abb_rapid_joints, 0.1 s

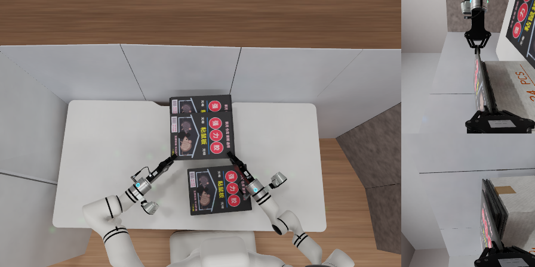R joints 2 105 -136 -86 32 -26 82, 400 -51 236, 80 59 0, 0 0 -100, 7. L joints -52 -88 54 -64 -110 -106 265, 395 160 235, 68 -74 0, 0 0 -100, 7. Camera 184 62 1372, 26 0 -97, -2 -100 0
T_ROB_R: MoveAbsJ [1.6,104.6,-135.9,-86.3,31.8,-25.7,82.3], vmax, fine, tool0;
T_ROB_R: g_MoveTo 6.9;
T_ROB_L: MoveAbsJ [-51.8,-87.6,54.3,-64.0,-110.1,-105.5,264.5], vmax, fine, tool0;
T_ROB_L: g_MoveTo 7.0;

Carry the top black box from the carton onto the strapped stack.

T_ROB_R: MoveAbsJ [-7.9,101.3,-139.9,-94.7,29.7,-26.8,79.3], vmax, fine, tool0;
T_ROB_R: g_MoveTo 0.0;
T_ROB_L: MoveAbsJ [-51.2,-87.0,57.0,-75.7,-106.4,-111.9,275.5], vmax, fine, tool0;
T_ROB_L: g_MoveTo 0.0;
